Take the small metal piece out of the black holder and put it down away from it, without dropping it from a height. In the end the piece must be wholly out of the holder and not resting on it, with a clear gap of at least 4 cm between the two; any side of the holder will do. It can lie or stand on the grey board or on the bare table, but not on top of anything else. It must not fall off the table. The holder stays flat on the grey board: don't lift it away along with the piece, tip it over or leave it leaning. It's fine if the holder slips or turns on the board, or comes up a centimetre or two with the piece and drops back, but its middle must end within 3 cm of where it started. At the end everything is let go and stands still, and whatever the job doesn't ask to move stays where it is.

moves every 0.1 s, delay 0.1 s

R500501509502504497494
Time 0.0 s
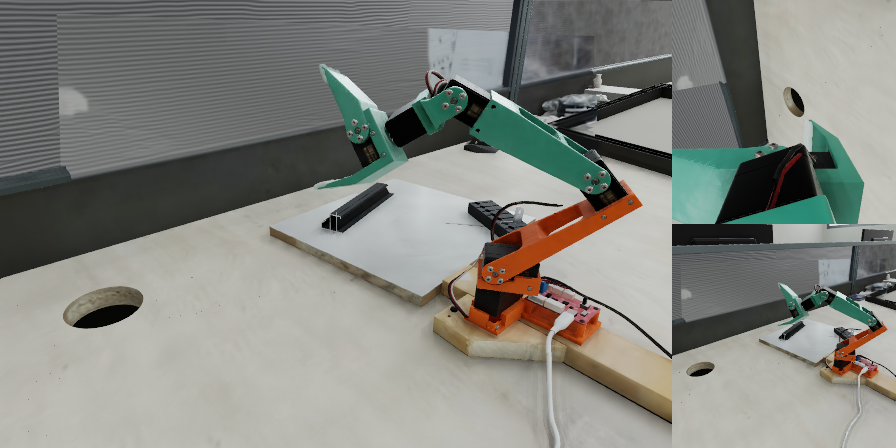C525 R494533354420555525540579454085

R501504516503506493494
R502505523504509489489
R505506528505511487492
R508506530504512487489
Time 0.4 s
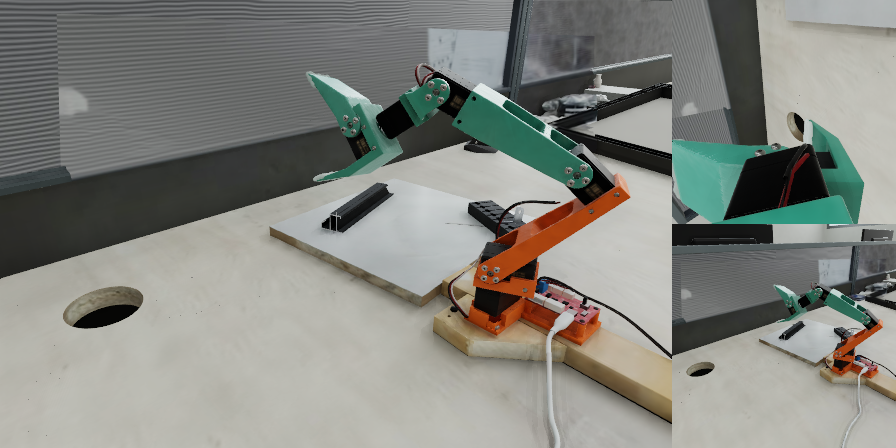C525 R495534362429560538541578453076

R510507531502512486493
R513508530501511486490
R516508529500511487493
R510506517499506491495
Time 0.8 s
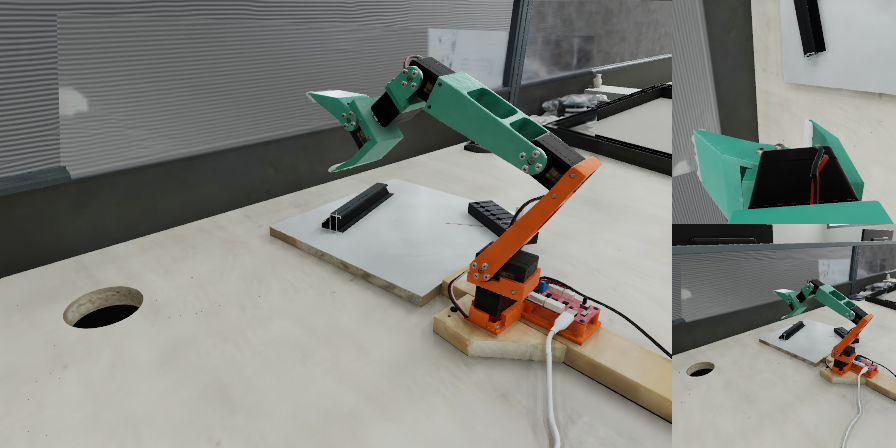C525 R500536376450569552545572447065

R512507516498506491492
R519508522498509489493
R515507517497506491495
R516507515496506491493
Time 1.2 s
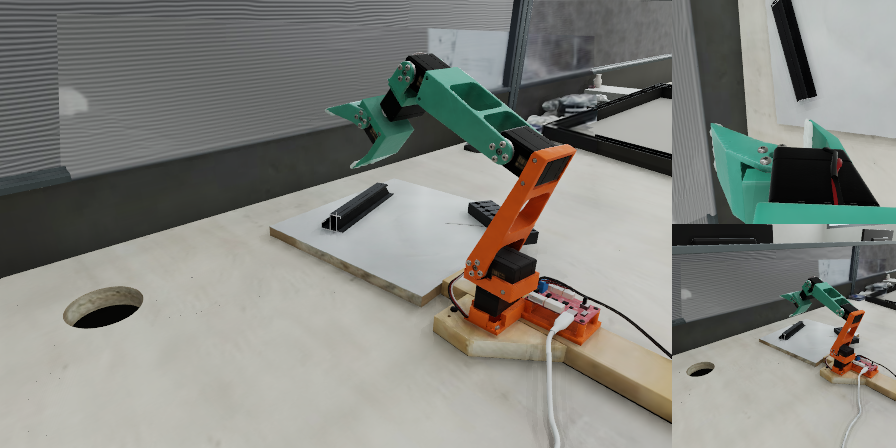C525 R506538385465575557546566441057

R523510519495508490493
R520509515496506492495
R521509512495506493492
R527510514493508491493
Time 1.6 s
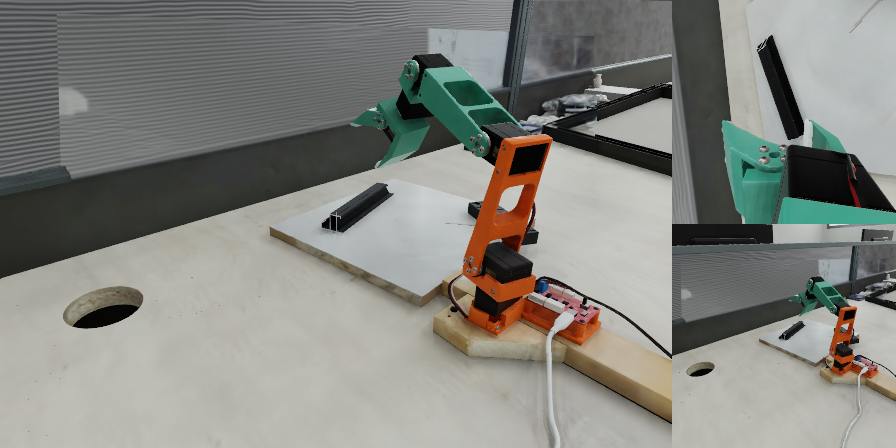C525 R515541393481580557546558433050

R526510513493507493495
R526510509493506493493
R529511507491507494494
R529511507492507495495
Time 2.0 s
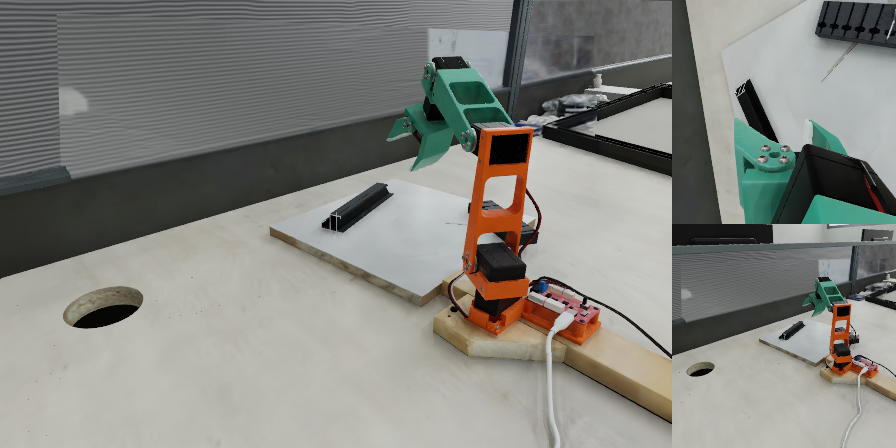C525 R527545398496586551542547423042

R530512505492507495492
R532512501491507496493
R530511500491506497495
R529512497491506498500
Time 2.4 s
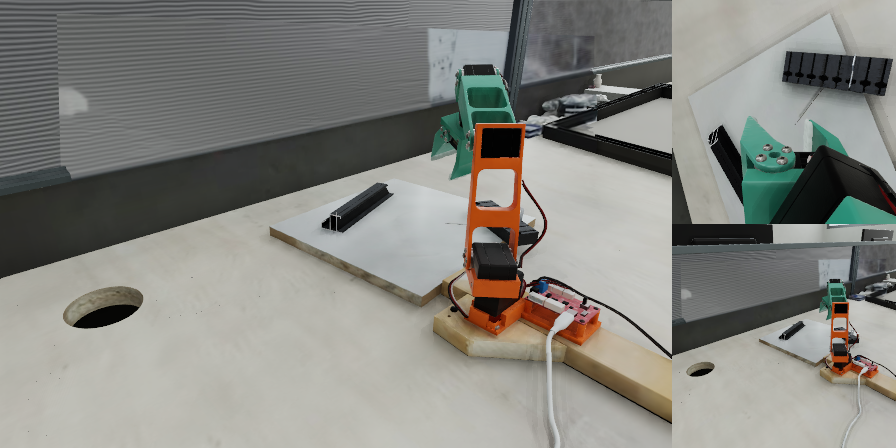C525 R541549401508591541535536414034

R528512495491505499500
R523510494492504499500
R516508496494503500500
R512506495494502500500
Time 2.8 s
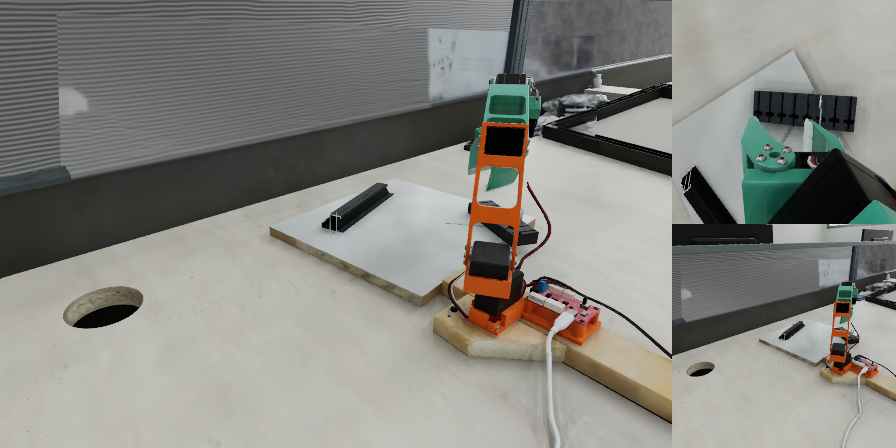C525 R553553399514594532527527408033

R510506494495501501500
R508505495496501501500
R506505496496501501500
R505504496496500501500
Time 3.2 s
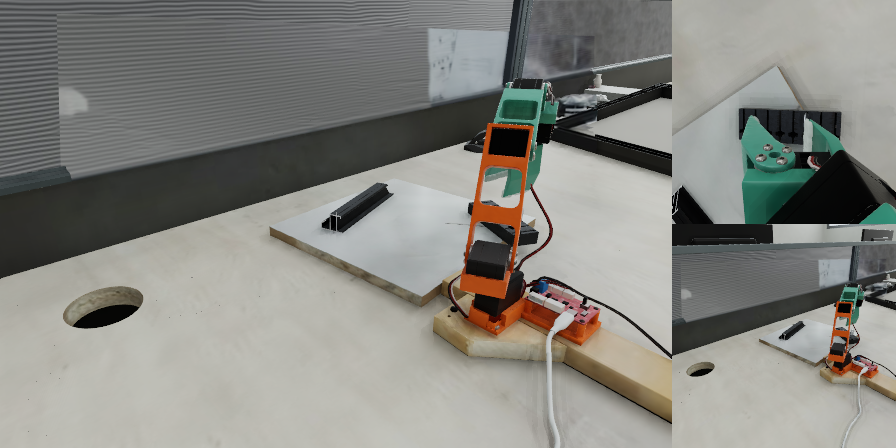C525 R558555398515595527523523406033

R504504496497500501500
R504503497497500501500
R503504497497500501500
R500502498
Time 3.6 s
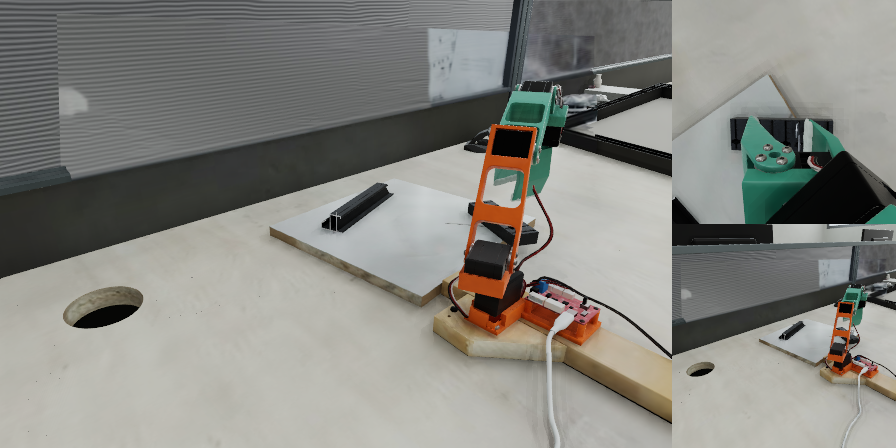C525 R561556397515596524521521404033

R497501499
R497500499
R497501500
R497501499
R497501499498497500500
R497501499
R497501499
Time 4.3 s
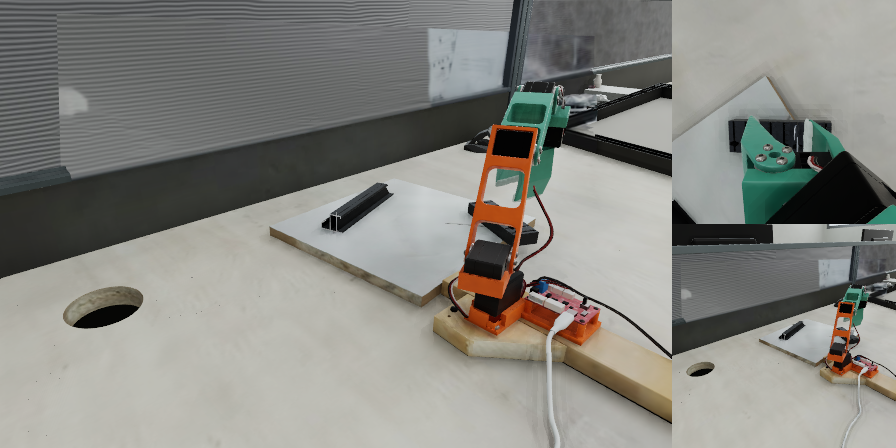C525 R561556397515596524521520404033

R497501499
R497500499
R497500499
R497501500
R497501500
R497501499
R497501499
R497501499
R497501499
R497501500
R497501499
R497501499
R497500499
R497501499
R497501500
R497501499
R497501499
R497501499
R497500500
R494510498494497503500
R491519498490495505500
R493518499491495504500
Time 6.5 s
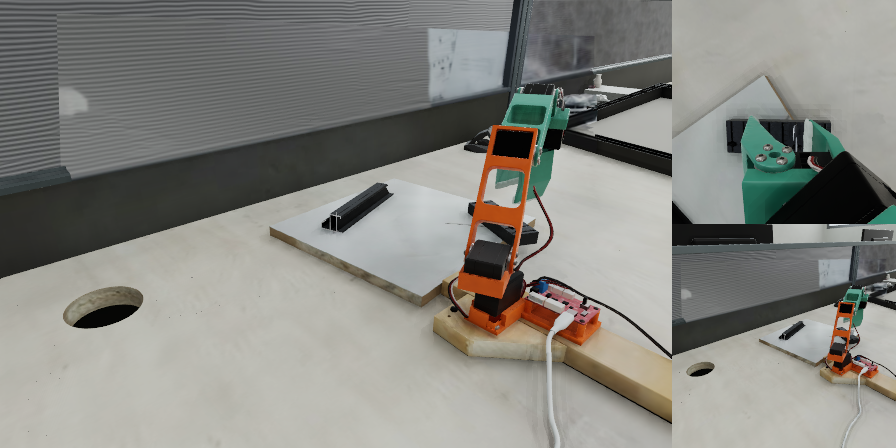C525 R561558396513597521521518404033

R495514501494496503500
R496510503497498502489
R495508505498498501489
R494504505500498500481
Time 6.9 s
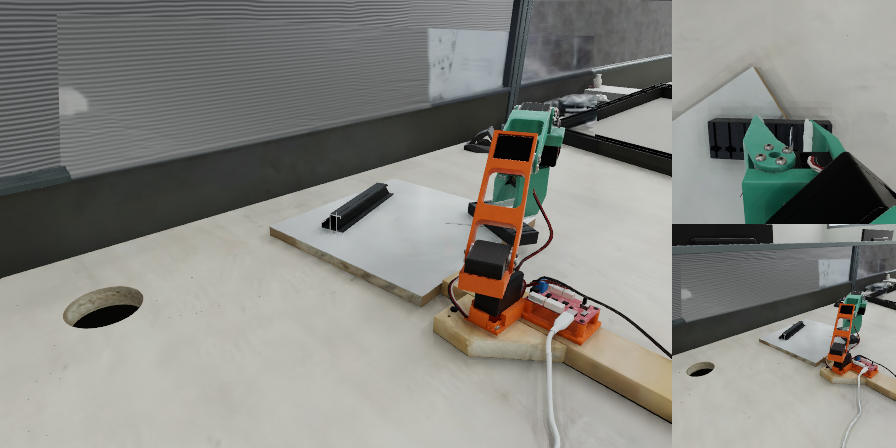C525 R560564397509599514523511403027

R495502505501498500486
R496501504501499500488
R496501503501499500494
R495500502500498500491
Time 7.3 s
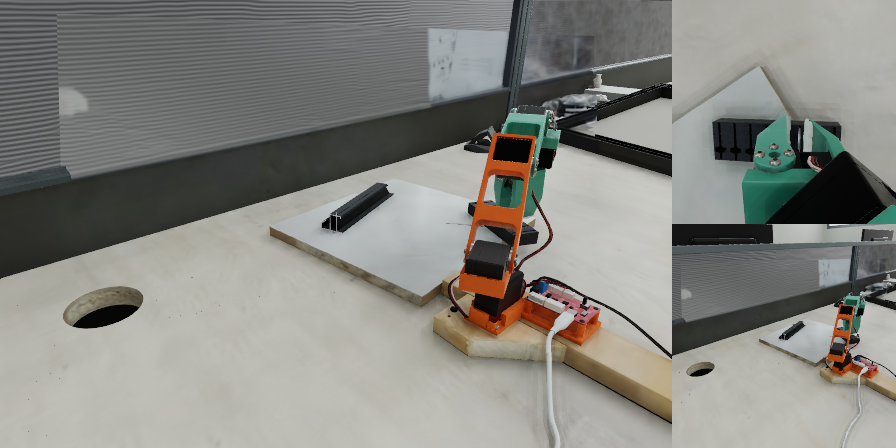C525 R560565398510598515523513404007

R495501501499498500495
R496501501
R496501500
R496501500
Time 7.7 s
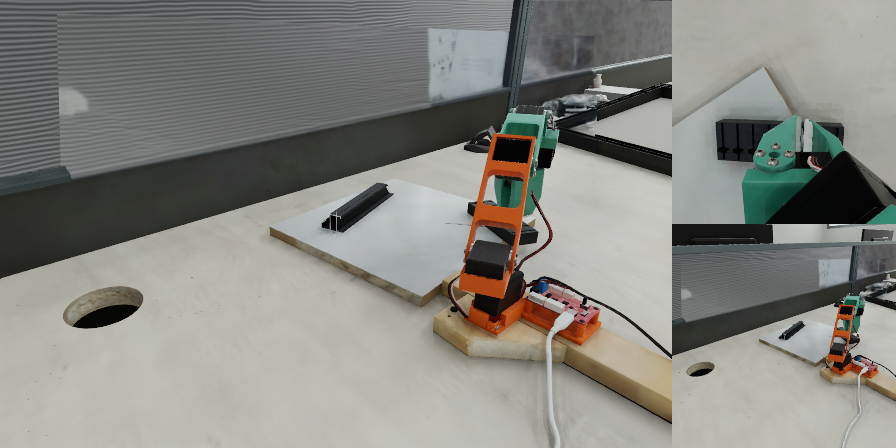C525 R560565399510598516524514404001

R496495499500499500500
R496490499501499499500
R496488499502499499500
R495488499502499499500
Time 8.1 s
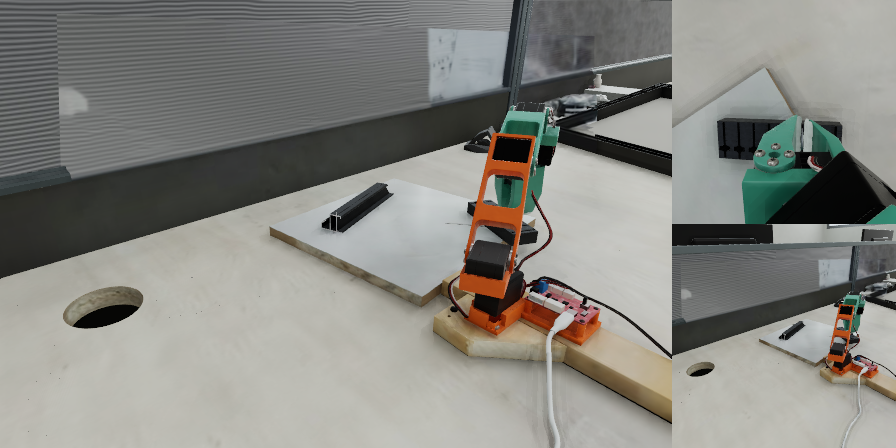C525 R560563399511598517524515404001

R496486499504499498500
R496485499505499498500
R497492499
R498499499
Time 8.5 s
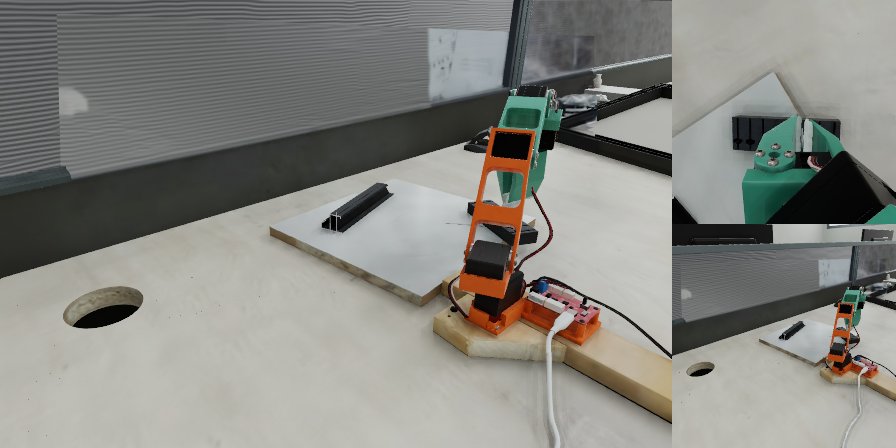C525 R560557399514596524524520405001

R498500500
R497500500
R497501500
R497501499
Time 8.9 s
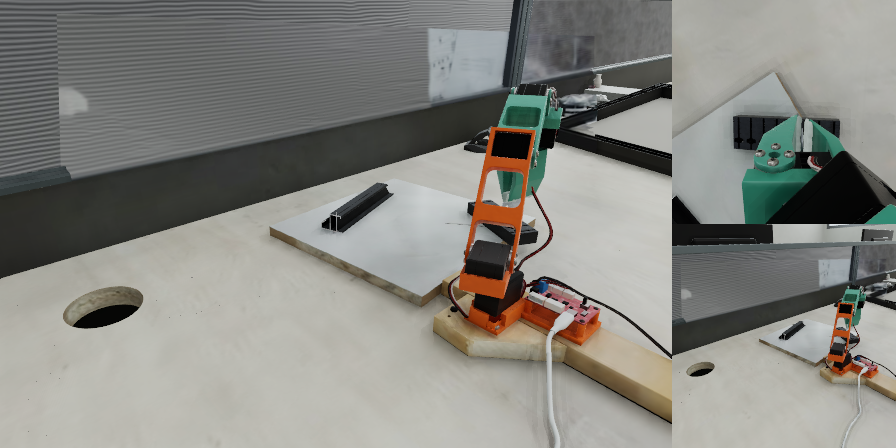C525 R560557399514596524524521405001

R497500500
R497500500
R497500499
R497500500
R497501500
R497500499
R497501499
R497501500
R497501500
R497500500
R496500499
R496501499
R497501500
R498499500
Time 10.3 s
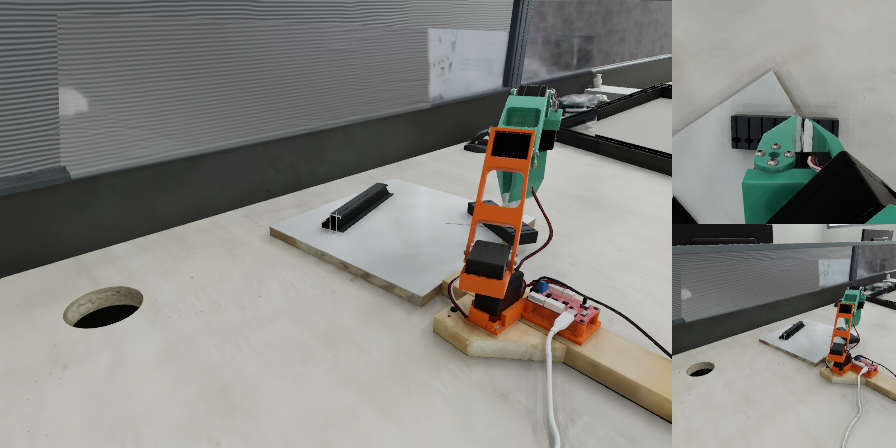C525 R560558398514596523524520405001

R497500500
R497500500
R497500500
R497500500
R497499500
R497500499
R497501500
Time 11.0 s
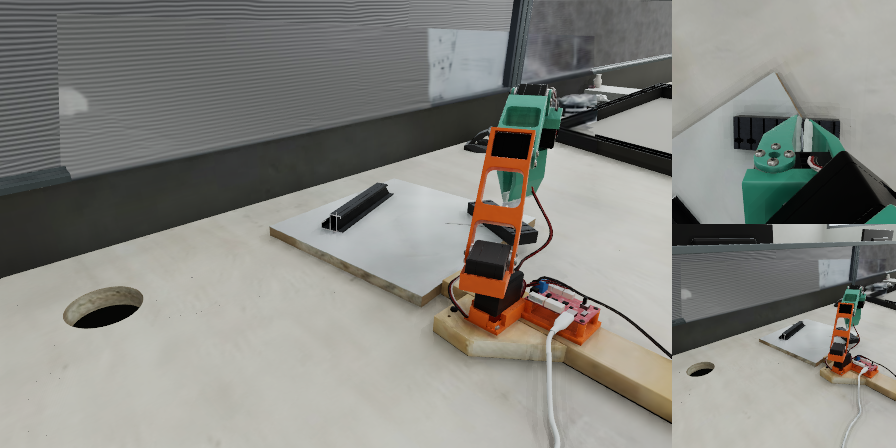C525 R560557399514596525524521405001

R497500500
R486499500499494501500
R475499501498489501500
R465498500498484501500
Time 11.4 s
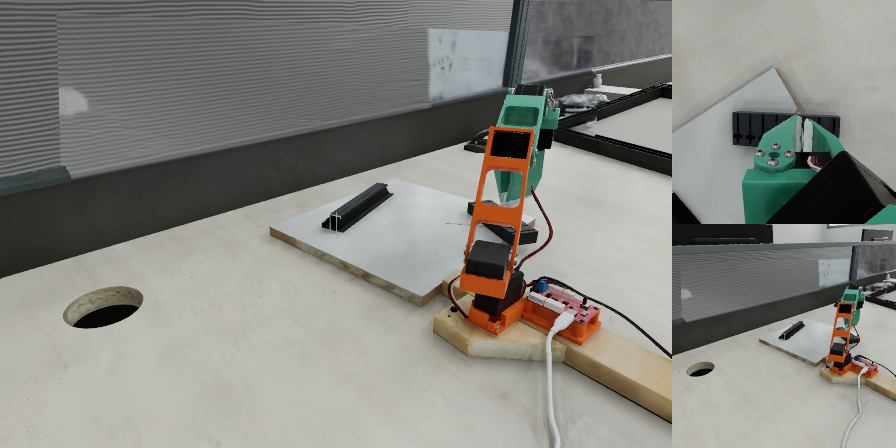C525 R557557399513596524527520406001

R463498500498483501500
R475499499498488501500
R476501498497488501500
R467502497496483501500
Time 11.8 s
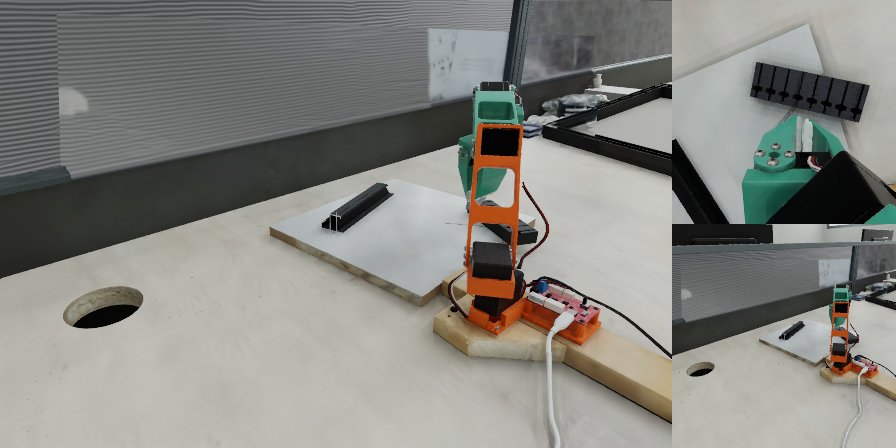C525 R546557400507597524545518412001

R461505498496480500500
R463509499496481500500
R478507499497489500500
R485511497496493500500
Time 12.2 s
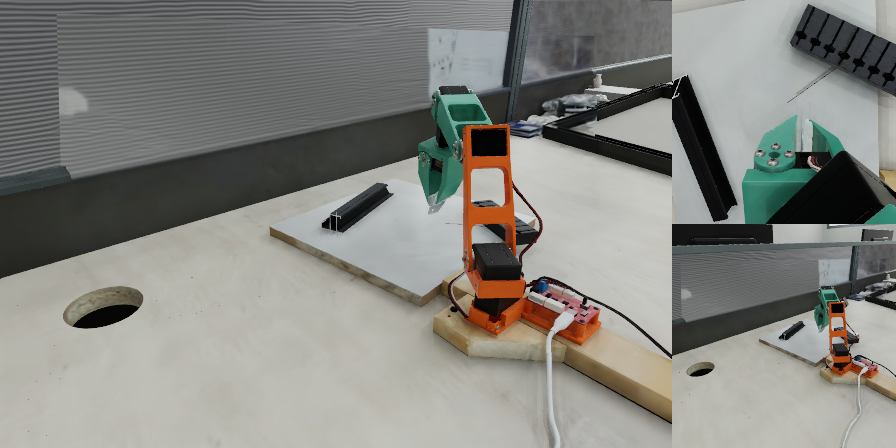C525 R532559400502598521564515425001

R482515497496491500500
R485518497495492500500
R492516497496496499500
R495511497497497500500
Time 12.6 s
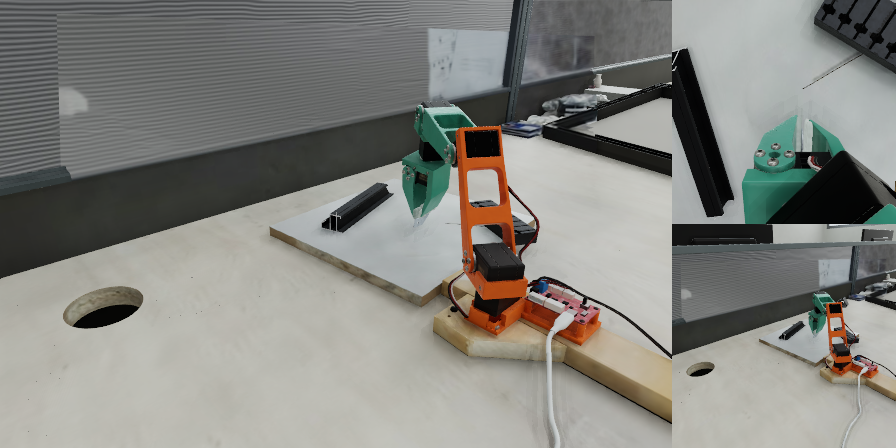C525 R528564400500598519570513430001

R496507497
R497504497499498500514
R497503497499498500514
R497501497499498500511
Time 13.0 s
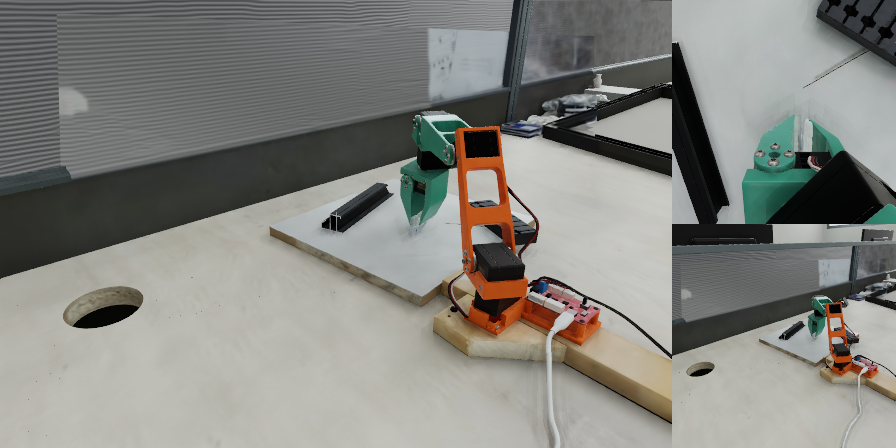C525 R527566400500599517570512430007

R497500498
R497500498
R497500498
R497500498
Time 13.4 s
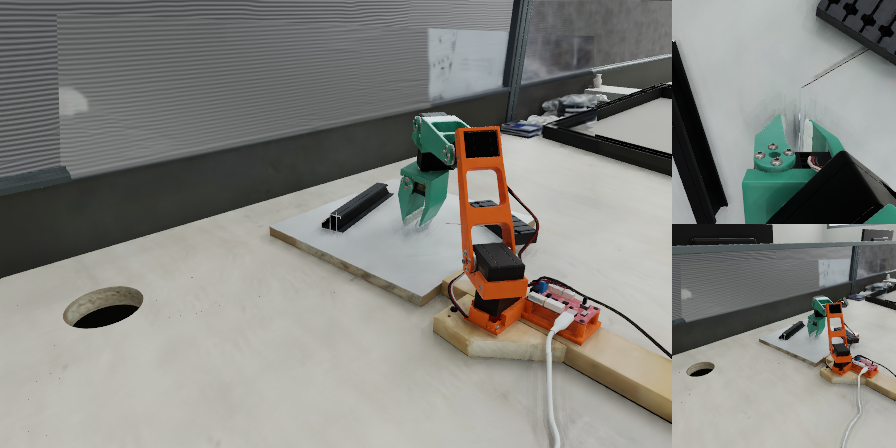C525 R527567400500599517570512430013

R500498497500500500515
R503497497501502500515
R503492496502501500512
R502489495502501500505
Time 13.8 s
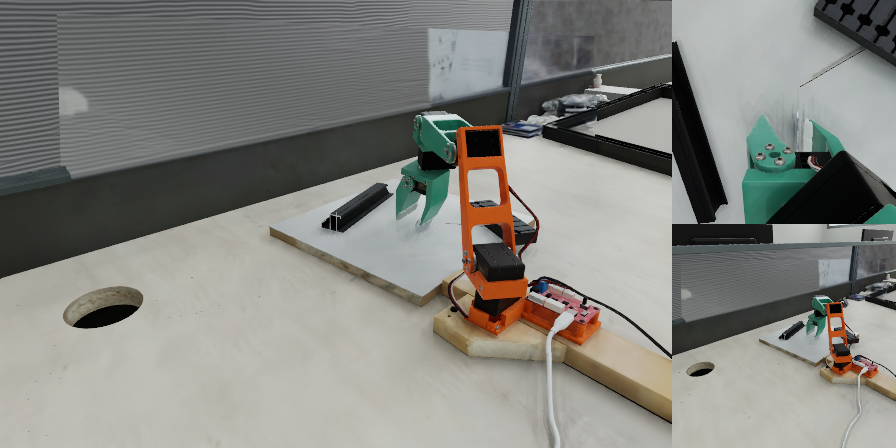C525 R528566399500598518570513430026

R500481497505500500500
R499475499507499501500
R499475498507499501500
R499476498506499501500
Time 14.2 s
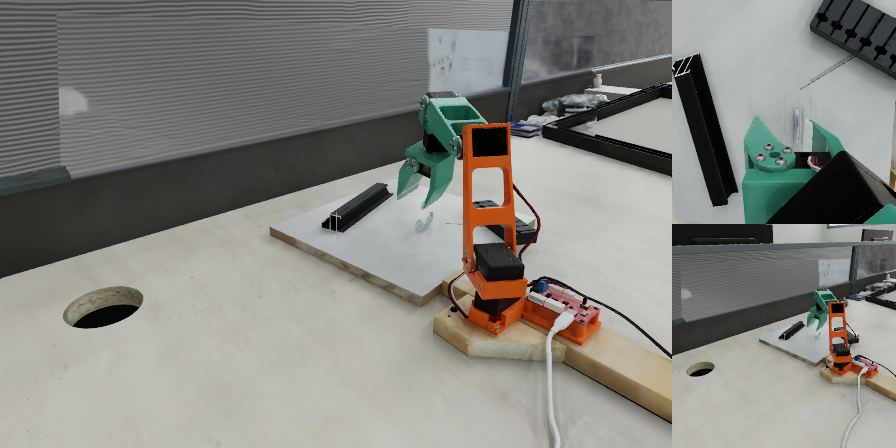C525 R528558399500596527569520430029

R498488498
R497499498500498500500
R497502497
R497501497
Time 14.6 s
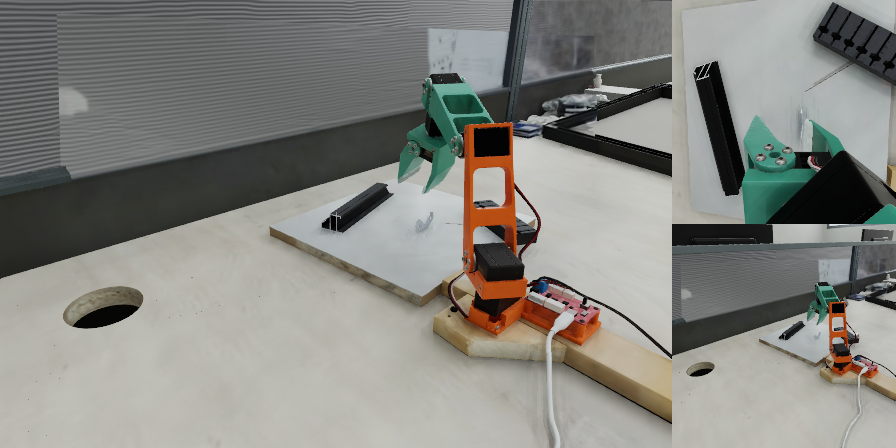C525 R528554399499595531569523431029

R498500498
R498500498
R497500498
R498499498
